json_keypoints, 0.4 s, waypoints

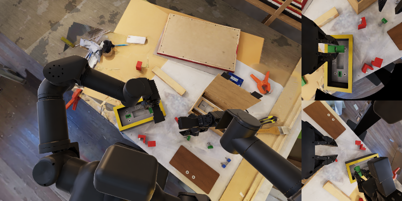R 318 -152 140, -15 33 -93, 90 44 1, 35. L 378 37 78, 1 1 -100, -65 76 0, 32. Camera 158 -38 957, 27 9 -96, 36 -93 1
{"right": {"points": [336.5, -192.0, 252.1, 293.1, -164.7, 140.1, 342.9, -140.3, 140.5]}, "left": {"points": [377.3, 36.1, 197.9, 361.3, 57.0, 78.0, 394.6, 17.6, 77.8]}}

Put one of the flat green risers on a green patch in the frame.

{"right": {"points": [336.3, -191.9, 252.1, 293.1, -164.7, 140.0, 343.0, -140.3, 140.4]}, "left": {"points": [377.2, 34.8, 188.2, 370.6, 43.3, 68.3, 383.5, 28.0, 68.2]}}
